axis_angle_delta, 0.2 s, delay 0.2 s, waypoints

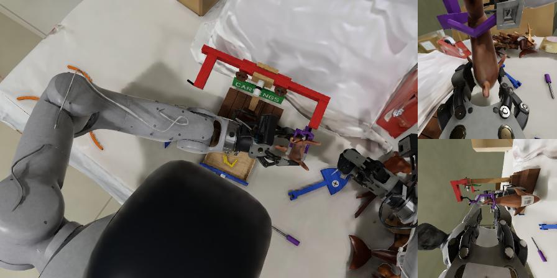R 453 -169 203, 14 99 -2, -1 -2 -100, 26. L 433 -80 97, 37 -93 -4, -93 -37 -6, 52. Camera 122 -30 1221, 19 12 -97, 54 -84 0

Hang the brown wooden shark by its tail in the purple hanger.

right position: 0.0 0.0 0.0; rotation: 0.75 0.66 -0.02 0.7; gripper: 2.7
left position: -0.2 0.0 -0.5; rotation: -0.32 0.38 -0.87 1.0; gripper: 1.1
